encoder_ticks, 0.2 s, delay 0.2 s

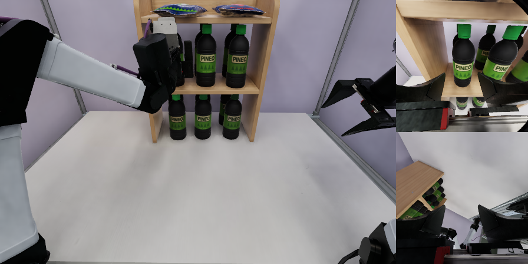R joints -24 89 86 -72 -20 54, 306 -348 220, 37 21 -90, -89 -21 -41, 87. L joints -33 105 70 49 -34 6, 505 94 306, 98 4 21, 3 -100 4, 87. Camera -137 7 459, 84 0 -54, 0 -100 1
1779,3057,3027,1223,1821,2658,87,1668,3247,2845,2611,1659,2116,87

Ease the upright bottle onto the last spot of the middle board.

1779,3057,3027,1223,1821,2658,87,1634,3200,2744,2571,1607,2129,87
